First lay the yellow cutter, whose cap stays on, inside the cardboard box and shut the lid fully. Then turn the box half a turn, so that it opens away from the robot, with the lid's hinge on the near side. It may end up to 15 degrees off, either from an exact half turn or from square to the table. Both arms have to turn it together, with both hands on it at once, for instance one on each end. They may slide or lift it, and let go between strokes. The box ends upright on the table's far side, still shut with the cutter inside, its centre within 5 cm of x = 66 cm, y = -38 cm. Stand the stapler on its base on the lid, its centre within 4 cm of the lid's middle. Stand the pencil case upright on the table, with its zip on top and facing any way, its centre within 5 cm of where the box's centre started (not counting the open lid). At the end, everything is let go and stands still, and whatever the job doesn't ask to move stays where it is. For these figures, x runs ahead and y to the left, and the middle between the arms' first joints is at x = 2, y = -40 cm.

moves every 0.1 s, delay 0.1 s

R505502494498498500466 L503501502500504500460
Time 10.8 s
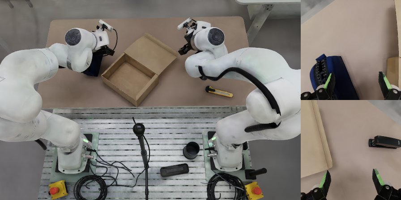C567 R543762444480584550578483560088e592654321 L434767443518587546585510448088e389655322

R510504488496496499466 L505501504500508500460
R522507474492492498469 L512503510499517498460
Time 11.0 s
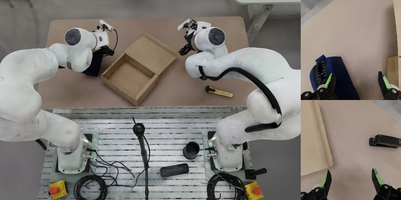C567 R544763443480585548577483562080e594654320 L434767444519587545583511445081e388655323

R530509464489489497479 L517504515498525498460
R537512455486486497489 L520505517497527498460
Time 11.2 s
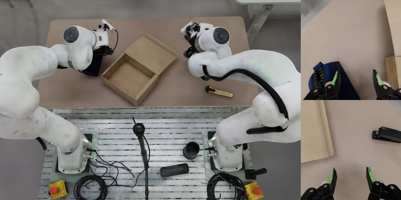C567 R549766437479589541572486568060e598655317 L437768445525587542574510434063e387655327

R522506473491492498500 L514502513499519499460
R523508472491491497500 L515502513499520498460
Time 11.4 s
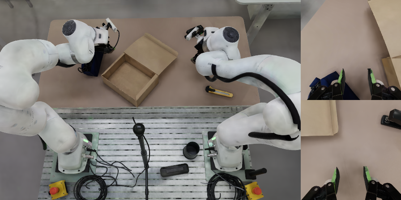C567 R556768428477592530566492575054e604656311 L441769448533588535561508421044e386656333

R531514463488486494500 L517504513499527499461
R545515451485484493500 L523504520497532498470
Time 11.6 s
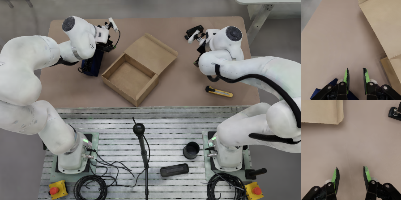C567 R560771422478595522559495581054e606657308 L443769450538588529547508412026e388656337

R544510452487483492500 L522504522497532499479
R540514452487483490500 L521504519498531499488
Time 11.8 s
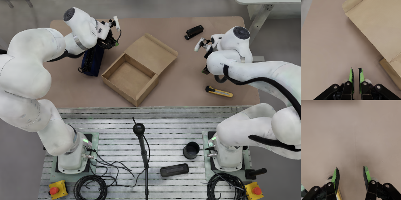C567 R570773411481598508548502588054e609659302 L448770454544588517525506403008e395658343

R538514457489484491500 L520503518498530499500
R536511462490485492500 L520503518498530500500
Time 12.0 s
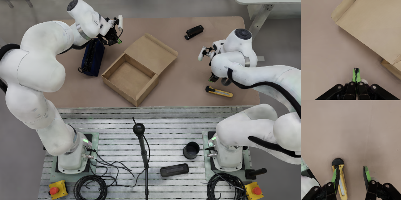C567 R577777401488599496537508593054e610661298 L453771457547588505501505400000e403660349

R525508473494490494500 L520504519497531500500
R516505484497494495500 L521504520497531500500
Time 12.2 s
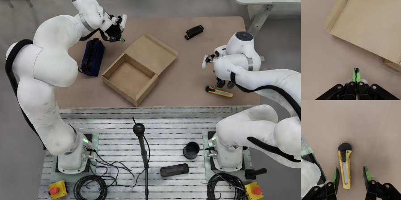C567 R584779393494599489528513595054e611662295 L457773460546588493478503402000e411665357

R506502494499497498500 L519503519498529500500
R502500497 L517502517498527501500
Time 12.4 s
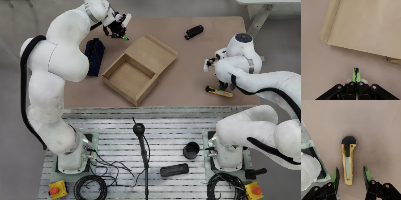C567 R586780391497599487525514596054e611663293 L461774463543588481456502410000e417671365

L512500511499519501500
L507500509499511501500
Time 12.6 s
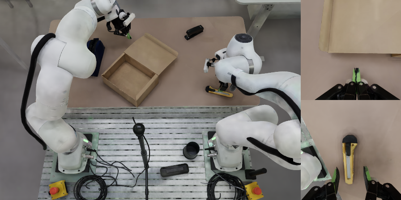C567 R586780390497599487525514596054e610663293 L465775466538588472441500419000e420677371

L502500504500505500500
hold
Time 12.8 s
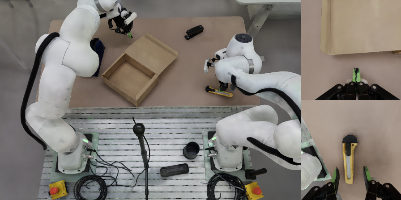C567 R586780390497599487525514596054e610663293 L466775468536588470436500423000e421680374

hold
hold
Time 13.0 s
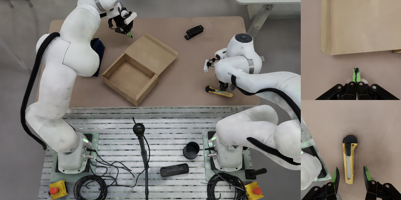C567 R586780390497599487525514596054e610663293 L466775468536588470435500424000e421681375

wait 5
R500504499
R499508497499501500500
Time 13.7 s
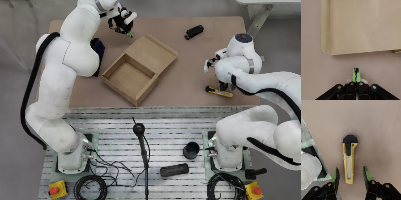C567 R586780390497599486525514596054e610663293 L466775468536588469435500424000e421681375

R497515496499502500500
R496519496499503500500
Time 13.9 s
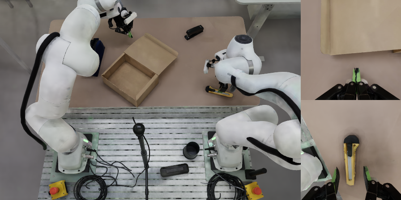C567 R586782389497599486525515596054e610662294 L466775468536588469435500424000e421681375

R497518497
R498515498
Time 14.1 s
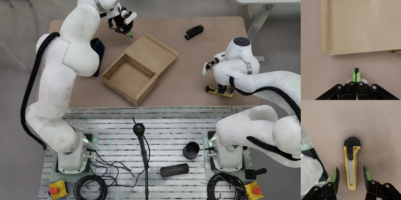C567 R585786388496599485527516595054e609661296 L466775468536588469435500424000e421681375

R499512500
R499512500
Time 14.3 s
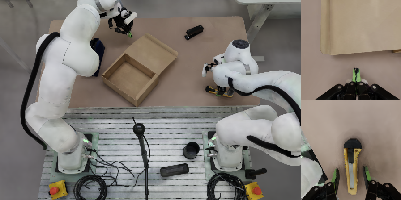C567 R585788388496599485527515595054e609660298 L466775468536588469435500424000e421681375

R499507500500499500460
R499502500500499500460
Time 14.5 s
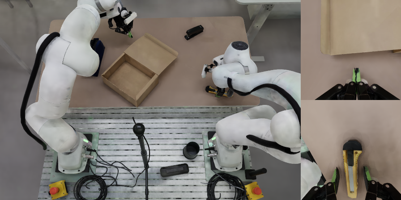C567 R585790387496599485527516595053e608660299 L466775468536588469435500424000e421681375

R500500501500500500460
R500500500500500500460
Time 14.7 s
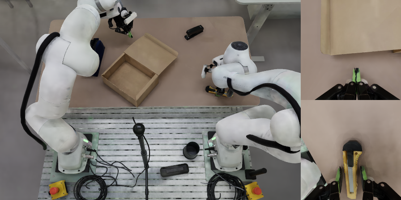C567 R585790388496599485527515595036e608660300 L466775468536588469435500424000e421681375

R500501500500500500469
R500501499500500500470
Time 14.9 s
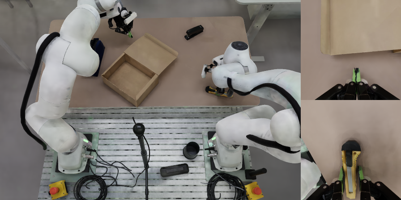C567 R585790388496599485527515595030e608660300 L466775468536588469435500424000e421681375

R500501500500500500470
R500501500500500500470
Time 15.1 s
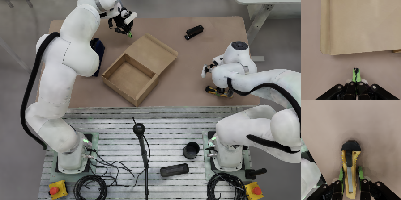C567 R585790388496599485527515595030e608660300 L466775468536588469435500424000e421681375

hold
hold
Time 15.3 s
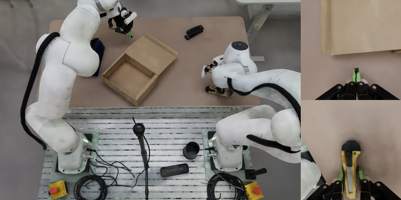C567 R585790388496599485527515595030e608660300 L466775468536588469435500424000e421681375

R500493500
R500486500
R494466501
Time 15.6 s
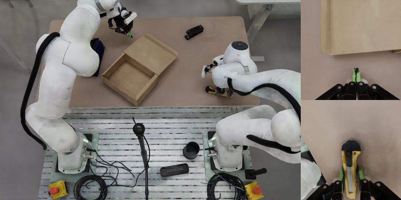C567 R585789388496599485527516595030e609660298 L466775468536588469435500424000e421681375

R488453501
R471447502501501500490
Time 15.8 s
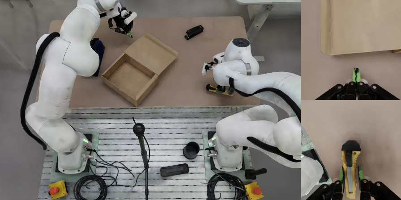C567 R584782388496599485527515595030e611663293 L466775468536588469435500424000e421681375

R460451503
R449460504502501499490
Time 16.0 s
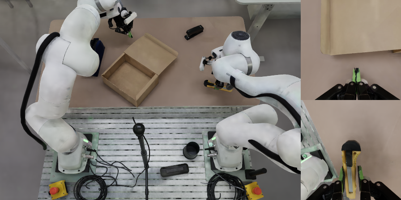C567 R577771389496599487527514595030e613665289 L466775468536588469435500424000e421681375

R447465504
R442477504502501499490
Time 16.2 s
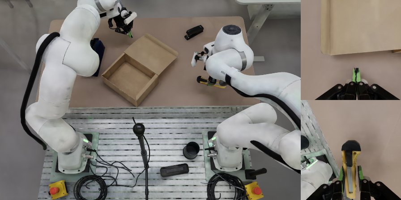C567 R566763390497599488528512595030e614665291 L466775468536588469435500424000e421681375

R439485505
R436495506502500499490
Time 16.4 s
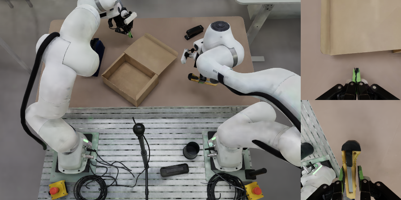C567 R554759391497599490528511595030e612662296 L466775468536588469435500424000e421681375

R436498507502501499490
R436499506502501500490
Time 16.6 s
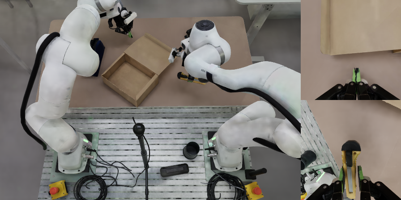C567 R541758392498600491529509595030e607659303 L466775468536588469435500424000e421681375

R435499506502501500490
R435499506
